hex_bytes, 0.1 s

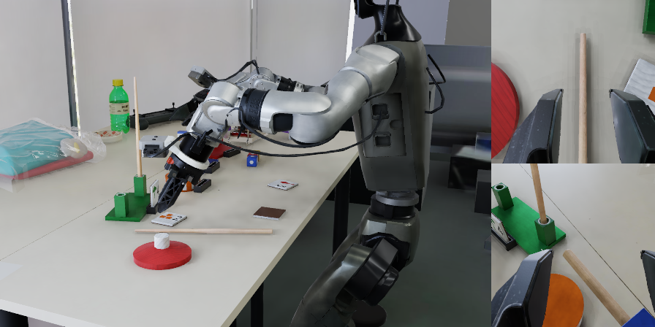R -143 261 1261, -77 35 -53, -58 -3 82, 52. L -142 346 958, -51 86 1, 2 0 100, 28. Camera 400, 0 27 96, 100 0 0

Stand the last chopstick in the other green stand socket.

8008008008008008005DC7F97F5874800800800A7B
